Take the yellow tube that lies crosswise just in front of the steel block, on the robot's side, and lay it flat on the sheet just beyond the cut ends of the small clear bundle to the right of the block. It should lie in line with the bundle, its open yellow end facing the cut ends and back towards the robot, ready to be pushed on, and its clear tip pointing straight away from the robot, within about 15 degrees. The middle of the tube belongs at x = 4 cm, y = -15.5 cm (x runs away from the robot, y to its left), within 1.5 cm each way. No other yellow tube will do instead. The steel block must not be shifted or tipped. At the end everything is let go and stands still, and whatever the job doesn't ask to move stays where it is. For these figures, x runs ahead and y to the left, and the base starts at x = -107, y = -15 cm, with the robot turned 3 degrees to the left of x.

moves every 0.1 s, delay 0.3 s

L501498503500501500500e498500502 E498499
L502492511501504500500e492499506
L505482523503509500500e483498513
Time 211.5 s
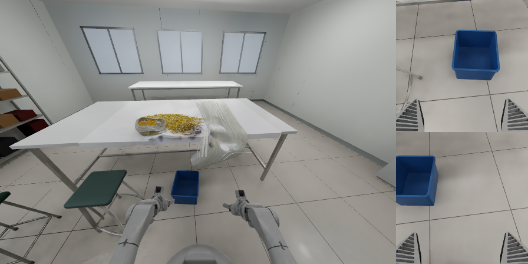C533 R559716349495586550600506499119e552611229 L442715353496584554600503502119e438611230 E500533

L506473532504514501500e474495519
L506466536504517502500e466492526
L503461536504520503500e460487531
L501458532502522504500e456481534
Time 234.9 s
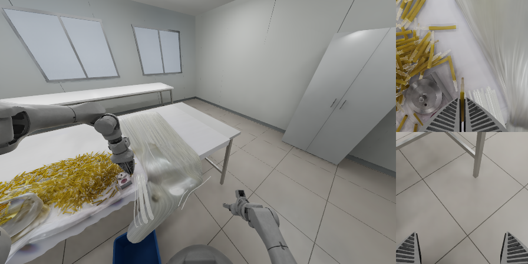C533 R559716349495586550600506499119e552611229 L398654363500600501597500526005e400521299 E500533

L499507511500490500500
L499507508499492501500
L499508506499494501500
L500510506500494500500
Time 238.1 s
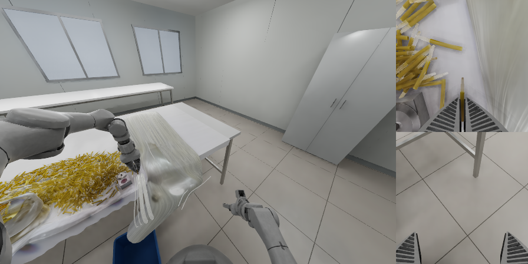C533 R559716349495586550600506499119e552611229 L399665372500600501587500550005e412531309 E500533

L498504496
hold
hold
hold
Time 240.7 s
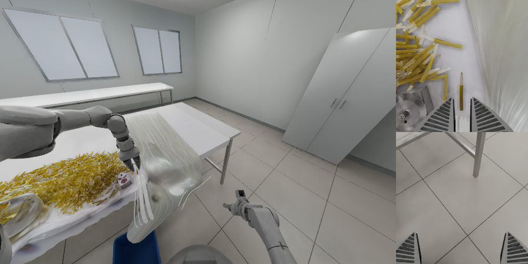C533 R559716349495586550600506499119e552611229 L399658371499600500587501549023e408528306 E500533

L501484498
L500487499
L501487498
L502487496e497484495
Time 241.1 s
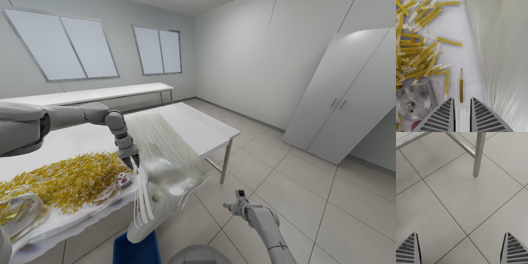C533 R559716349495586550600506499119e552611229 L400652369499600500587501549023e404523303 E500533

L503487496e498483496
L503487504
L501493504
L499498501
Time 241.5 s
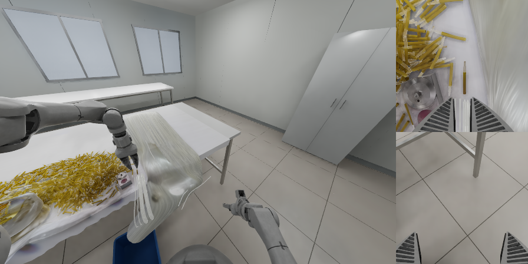C533 R559716349495586550600506499119e552611229 L400649366499600500587501550023e403520301 E500533

hold
hold
hold
hold
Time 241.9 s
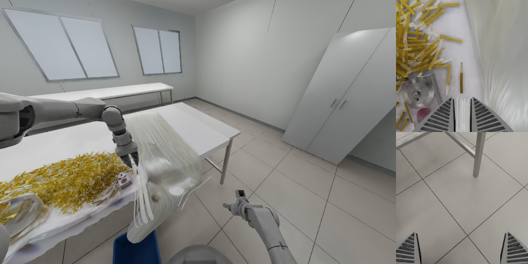C533 R559716349495586550600506499119e552611229 L401647367499600501587501549023e402518301 E500533

hold
hold
hold
hold
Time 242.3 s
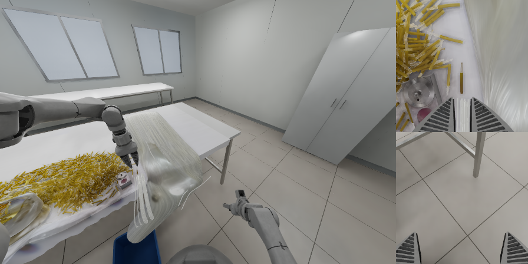C533 R559716349495586550600506499119e552611229 L401647367499600501587501549023e402518301 E500533

hold
hold
hold
hold
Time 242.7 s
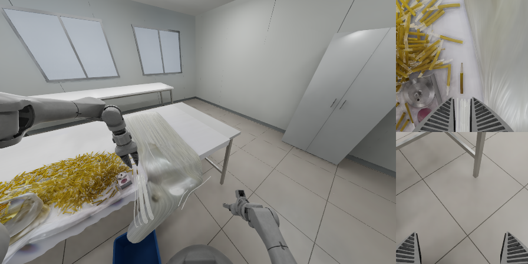C533 R559716349495586550600506499119e552611229 L401647368499600501587501549023e402518301 E500533

done
